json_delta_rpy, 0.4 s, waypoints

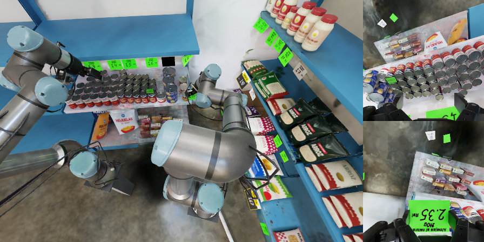R 564 -113 723, 30 31 -90, -55 83 10, 68. L 369 371 938, 49 1 -87, -1 100 1, 88. Camera -109 -200 1453, 53 13 -84, 24 -97 0

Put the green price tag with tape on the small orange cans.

{"right": {"position": {"x": 36.8, "y": 21.9, "z": -21.3}, "rotation": {"roll": 0.0, "pitch": 0.0, "yaw": 0.1}, "grip": 0.67}}
